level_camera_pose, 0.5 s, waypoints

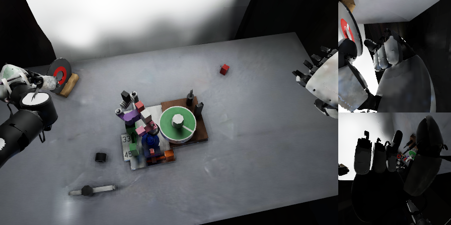R 321 421 251, -22 96 15, 63 26 -73, 35, tips 43 104 69, 46 43 74, 27 74 4, 40 74 -9, 51 73 -27. L -363 548 368, 30 34 89, -95 0 32, 17, tips 36 -95 68, 35 -51 69, 12 -75 5, 24 -77 -10, 38 -77 -26. Camera 640, 0 90 43, 100 0 0
R580605313478596515563526427035t500500500i500500500m500500500r500500500l500500500 L409637342530534589405500532017t500500500i500500500m500500500r500500500l500500500

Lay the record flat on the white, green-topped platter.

R580605313478596515563526427040t500499500 L409639342530534589405500532014t500501500
